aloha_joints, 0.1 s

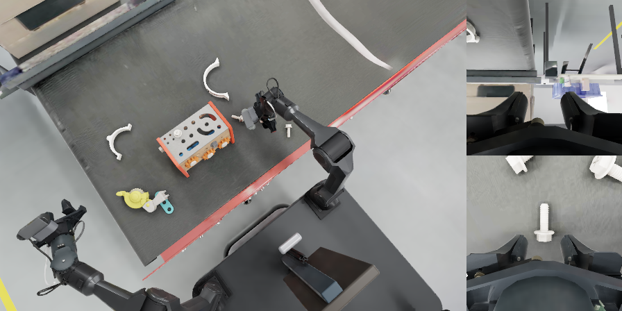R joints 0 109 -81 -4 62 -72, 387 -304 49, 9 -6 -99, -95 30 -10, 40. L joints 32 108 -92 -52 32 61, 527 458 211, 87 0 -49, 0 100 0, 38. Camera 165 47 1021, 18 -15 -97, -64 -77 1
[0.566, 1.893, -1.613, -0.903, 0.550, 1.071, 0.44, 0.004, 1.907, -1.417, -0.066, 1.087, -1.253, 0.47]

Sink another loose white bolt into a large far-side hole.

[0.566, 1.893, -1.613, -0.903, 0.550, 1.071, 0.46, 0.003, 1.926, -1.390, -0.068, 1.040, -1.248, 0.48]
